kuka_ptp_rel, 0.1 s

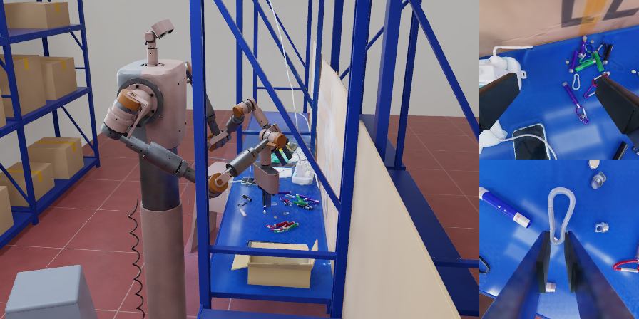R joints 147 -97 -135 -66 37 107 15, 447 -45 49, 4 7 -100, 55 -83 -3, 13. L joints -112 -85 140 -120 1 101 -36, 519 192 154, 55 -16 -82, -27 -96 1, 78. Camera 518 -1777 867, -10 93 -34, 99 10 0

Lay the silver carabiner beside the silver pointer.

R: PTP_REL {A1 -2.38, A2 2.28, A3 0.56, A4 -5.57, A5 0.32, A6 2.12, A7 -1.80}
R: GRIP(9.1)
L: GRIP(77.9)
